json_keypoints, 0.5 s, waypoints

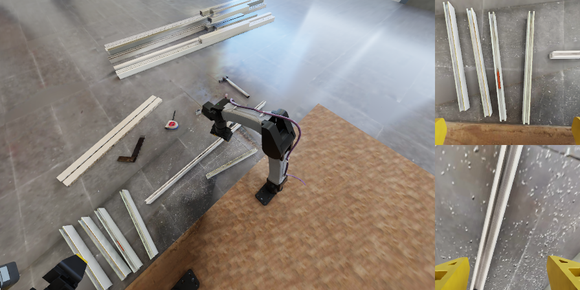R 379 -296 98, 0 -8 -100, -95 -30 2, 58. L 272 356 325, 48 1 -88, 2 -100 0, 93. Camera 128 -32 729, 32 -30 -90, -68 -74 0
{"right": {"points": [378.7, -286.2, 217.2, 415.7, -284.2, 96.6, 341.4, -307.2, 98.5]}, "left": {"points": [214.6, 355.0, 430.5, 273.3, 299.4, 325.3, 271.3, 412.4, 325.3]}}

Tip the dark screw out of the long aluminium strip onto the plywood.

{"right": {"points": [399.6, -277.9, 189.3, 438.0, -276.8, 69.1, 359.6, -278.7, 69.6]}}
